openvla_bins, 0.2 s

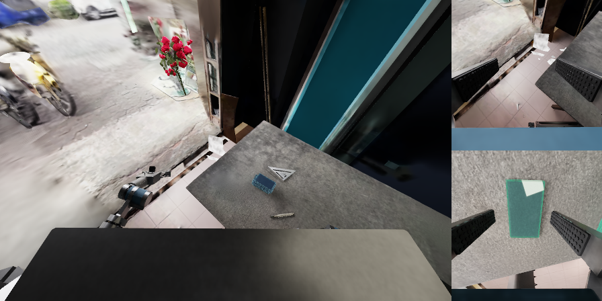R 459 583 947, 2 64 77, 45 68 -58, 91. L -386 120 942, 0 -11 99, 100 0 0, 93. Base. Camera 1166, 0 -64 -77

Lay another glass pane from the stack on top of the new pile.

128 121 121 128 128 128 254 128 128 128 128 128 128 254 128 128 128
